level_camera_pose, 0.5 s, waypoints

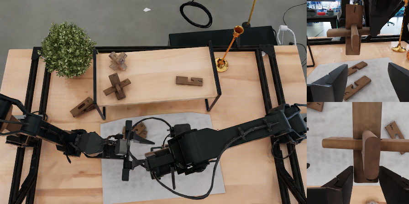R 91 761 109, -1 99 11, 100 -1 10, 28. L 2 791 127, 99 10 -3, -3 2 -100, 45. Camera 926, 1 94 35, 100 -1 0
R523690277499599511600499510028 L500698282599510497497502400045

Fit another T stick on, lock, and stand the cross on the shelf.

R523689281498599517598499521000 L493697282596526497496505400046
